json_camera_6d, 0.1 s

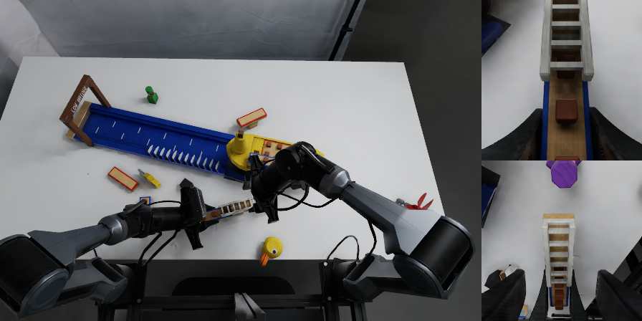R 27 94 734, -35 44 83, 26 90 -36, 53. L -81 154 807, 67 9 74, 27 90 -36, 31. Camera 851, 2 -38 -92
{"right": {"position": [0.027, 0.094, 0.734], "rotation": [0.897, -0.092, 0.433, 0.265, 0.895, -0.359], "gripper": 0.053}, "left": {"position": [-0.081, 0.154, 0.807], "rotation": [0.692, -0.435, -0.576, 0.267, 0.895, -0.357], "gripper": 0.031}}

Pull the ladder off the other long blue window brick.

{"right": {"position": [0.027, 0.094, 0.734], "rotation": [0.896, -0.092, 0.434, 0.266, 0.895, -0.359], "gripper": 0.053}, "left": {"position": [-0.081, 0.157, 0.811], "rotation": [0.693, -0.449, -0.564, 0.270, 0.887, -0.375], "gripper": 0.000}}
